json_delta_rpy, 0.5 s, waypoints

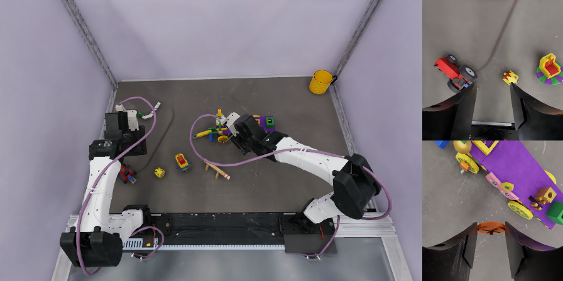R 302 -85 123, 63 26 -73, 63 -72 30, 39. L 247 317 183, 60 4 -80, 5 -100 -1, 46. Camera -162 12 954, 49 4 -87, 0 -100 -4

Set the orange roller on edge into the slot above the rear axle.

{"right": {"position": {"x": 85.2, "y": -48.1, "z": 48.5}, "rotation": {"roll": 30.7, "pitch": -15.6, "yaw": -31.3}, "grip": 0.00}, "left": {"position": {"x": 0.1, "y": 0.1, "z": 0.0}}}
